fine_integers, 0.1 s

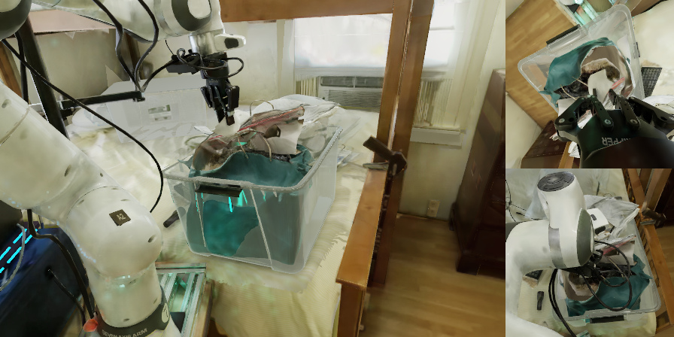R 395 -157 393, -3 -13 -99, 71 69 -11, 30. Camera -411 -270 657, 89 6 -46, 3 -100 -6
39479,-15670,39254,11993,28687,-2100,3032

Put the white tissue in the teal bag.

36548,-15554,35203,9678,28887,-2151,34
